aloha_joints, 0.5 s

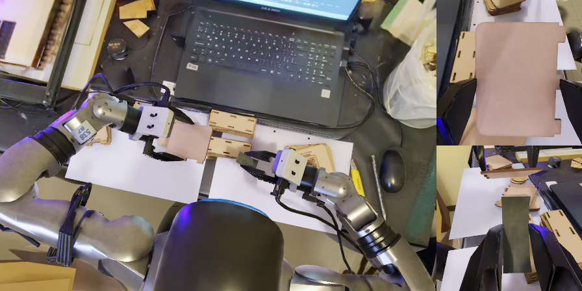R joints -20 -64 31 -32 49 6 36, 191 -20 108, 12 95 -29, 99 -13 -2, 22. L joints -69 97 -82 -14 -60 -12 -55, 205 112 101, -4 -84 -55, -100 4 2, 71. Camera 103 27 761, 16 3 -99, 21 -98 1
[-1.206, 1.699, -1.440, -0.248, -1.050, -0.207, -0.953, 0.87, -0.341, -1.118, 0.543, -0.550, 0.850, 0.104, 0.621, 0.26]

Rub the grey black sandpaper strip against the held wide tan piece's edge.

[-1.183, 1.798, -1.463, -0.198, -1.023, -0.202, -0.995, 0.69, -0.359, -1.178, 0.537, -0.639, 0.875, 0.206, 0.561, 0.09]
